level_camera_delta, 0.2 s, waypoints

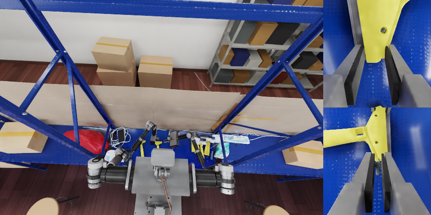R 68 1398 459, -74 68 2, 4 1 100, 5. L -53 1437 469, -5 99 -11, -12 -12 -99, 16. Camera 1464, 2 85 53, 100 -2 0

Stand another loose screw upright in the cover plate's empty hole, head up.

R489503498500498509498 L500500500500500500499
